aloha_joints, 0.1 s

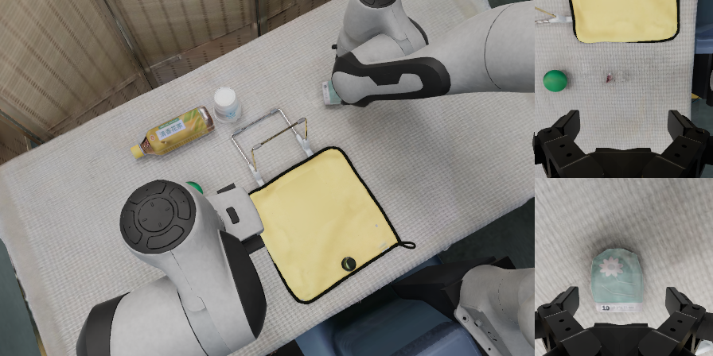R joints 1 28 5 -118 -3 145 76, 588 -189 65, -1 1 -100, -92 39 1, 85. L joints -1 -41 1 -153 0 112 44, 326 246 317, -2 -2 -100, -100 -1 2, 85. Camera 233 195 1018, 23 -12 -97, -44 -90 0
[-0.020, -0.707, 0.014, -2.675, -0.007, 1.949, 0.772, 1.00, 0.012, 0.488, 0.088, -2.060, -0.047, 2.539, 1.318, 1.00]

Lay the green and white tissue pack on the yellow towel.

[-0.020, -0.707, 0.014, -2.675, -0.007, 1.949, 0.772, 1.00, 0.026, 0.502, 0.074, -2.053, -0.060, 2.552, 1.337, 1.00]
